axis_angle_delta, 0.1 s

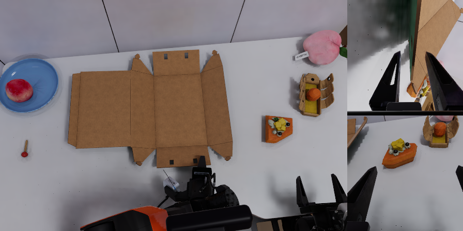R 128 -337 108, 100 -4 -8, -5 -99 -11, 93. L 219 -52 40, 83 -20 -52, 53 -2 85, 30. Camera 74 50 870, 34 -4 -94, -11 -99 0

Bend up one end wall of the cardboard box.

left position: 0.0 -0.1 -0.1; rotation: 0.93 0.12 -0.34 0.5; gripper: 0.0
